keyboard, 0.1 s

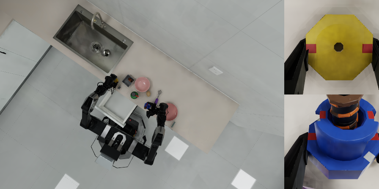R 55 1415 -17, -68 60 43, 2 -57 82, 58. L -266 1446 227, 31 84 45, 81 1 -58, 52. Camera 1478, 0 100 6, 100 0 0

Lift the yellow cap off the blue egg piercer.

R> x41 L> x35
